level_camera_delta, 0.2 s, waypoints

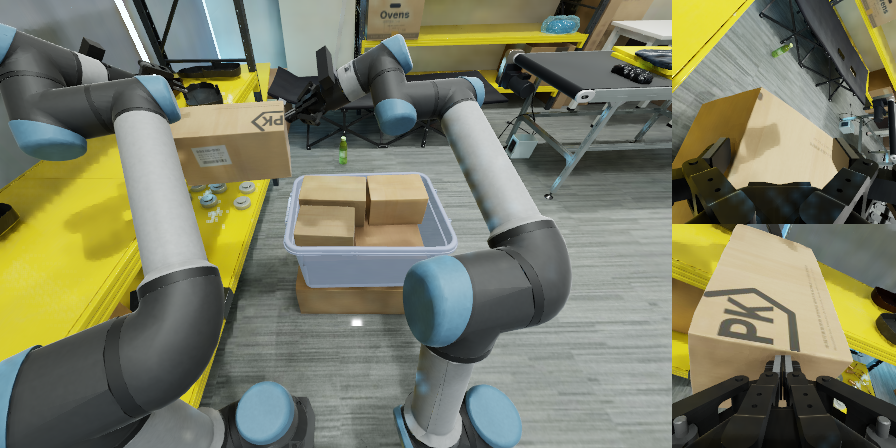R -118 306 682, -86 49 12, -9 -38 92, 1. L -387 265 650, 38 60 71, 62 -73 29, 85. Camera 1240, -1 72 69, 100 2 0

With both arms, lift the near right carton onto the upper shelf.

R402492488498491511499 L413489488506497501500
